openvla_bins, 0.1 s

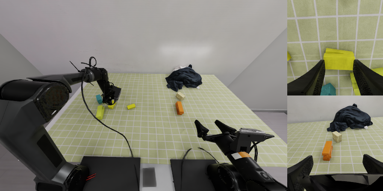R 311 133 390, -5 -53 85, 100 3 7, 100. L -227 38 573, -1 69 73, -6 72 -69, 45. Camera 504, 1 -68 -73

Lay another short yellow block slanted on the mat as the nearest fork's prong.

128 128 128 128 128 128 255 126 128 128 128 130 130 115
